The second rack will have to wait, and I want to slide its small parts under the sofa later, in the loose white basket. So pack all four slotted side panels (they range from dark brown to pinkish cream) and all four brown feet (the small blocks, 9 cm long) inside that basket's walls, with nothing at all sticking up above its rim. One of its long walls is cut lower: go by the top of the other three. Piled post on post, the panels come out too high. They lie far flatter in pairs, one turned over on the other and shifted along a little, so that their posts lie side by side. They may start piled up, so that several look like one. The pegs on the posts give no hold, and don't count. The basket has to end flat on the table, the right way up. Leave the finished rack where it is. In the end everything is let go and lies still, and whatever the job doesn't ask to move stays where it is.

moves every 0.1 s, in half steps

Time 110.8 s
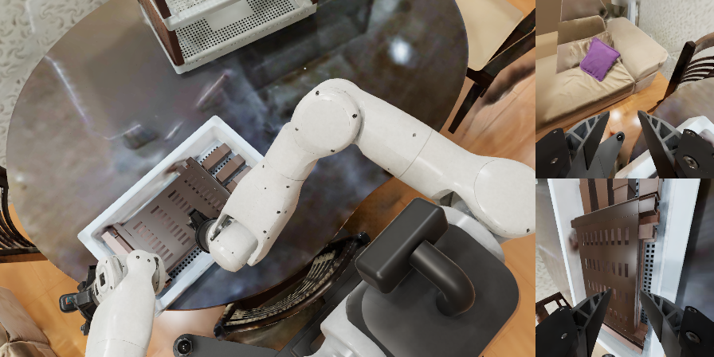C568 R454780326457584532561553441042e522669345 L399759275440579483473500596043e444676216

R503476500
R503476500
R502486501
R500494503
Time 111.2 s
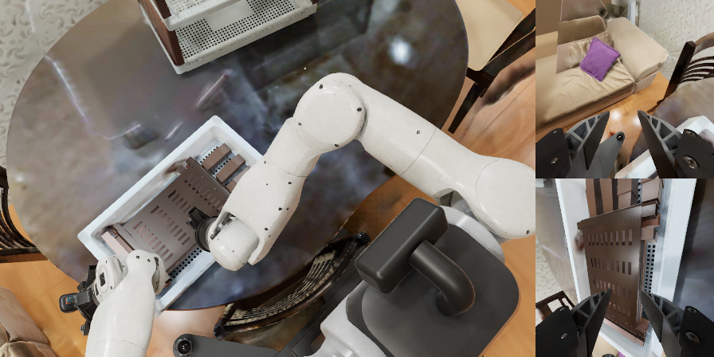C568 R454776326457584532561553441042e523666346 L399759275440579483473500596043e444676216

hold
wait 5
R512500532501506498500e508492509
R547494620505526494500e528466532
R599480727509552492500e556434557
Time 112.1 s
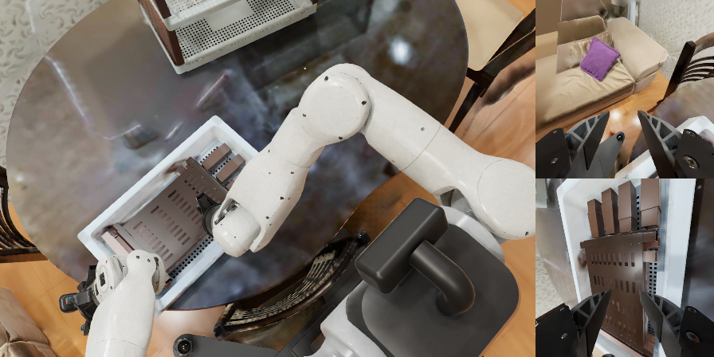C568 R461776341464585538555552435042e526662349 L399759275440579483473500596043e444676216

R654452798512574495500e590408573
R604456697508550499500e566436547
R630442682507558504500e581434544
R696438692501580508500e611422546
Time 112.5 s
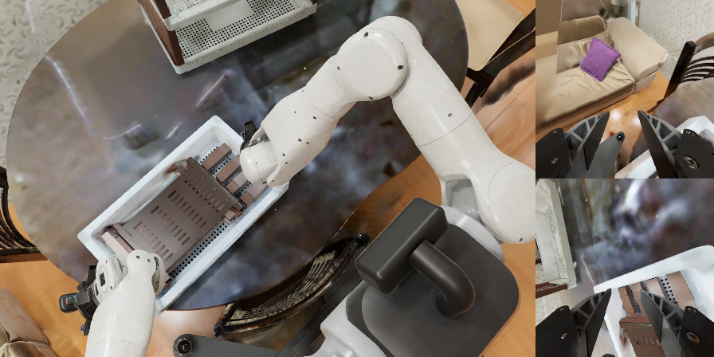C568 R484770378482584551529554421042e538650358 L399759275440579483473500596043e444676216

R646448649503560505500e587442534
R629452596499554510500e584452523
R646464576495560512500e588456518
R626470565498548509500e578466515
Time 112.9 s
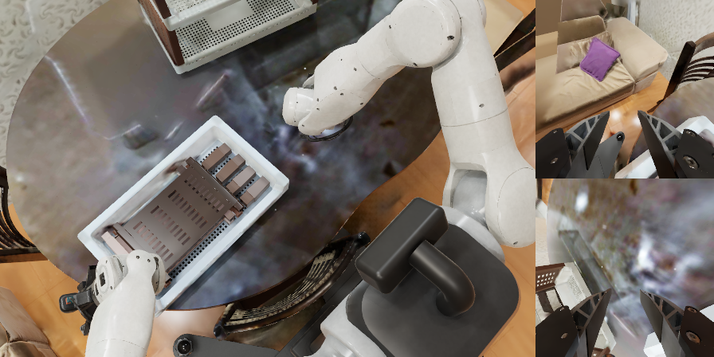C568 R521761405505585553485553417042e558639365 L399759275440579483473500596043e444676216

R546484524499520507500e537486506
R509494505
hold
hold
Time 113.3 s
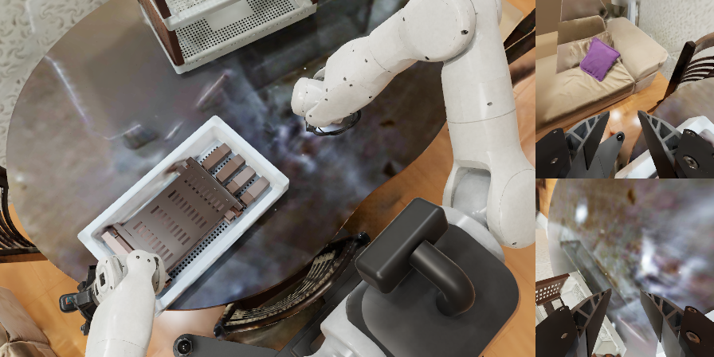C568 R524759406506585553479553418042e562637365 L399759275440579483473500596043e444676216

hold
hold
hold
hold
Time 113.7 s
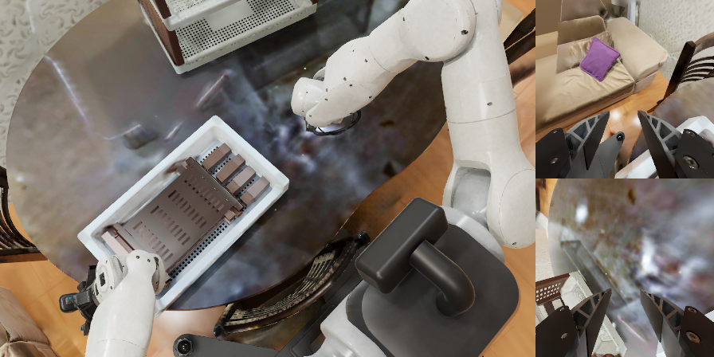C568 R524759407506585553479553418042e562637365 L399759275440579483473500596043e444676216

hold
hold
hold
hold
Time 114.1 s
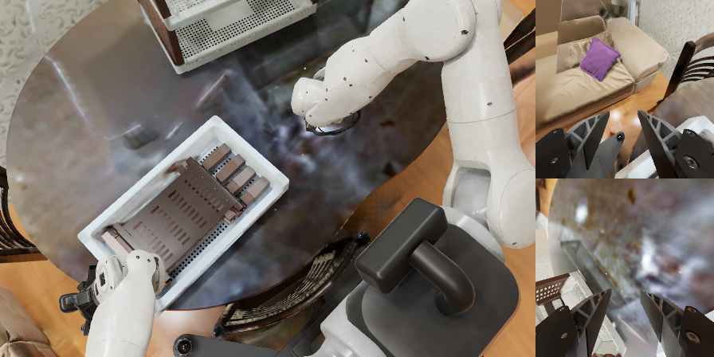C568 R524759407506585553479553418042e562637365 L399759275440579483473500596043e444676216

hold
hold
hold
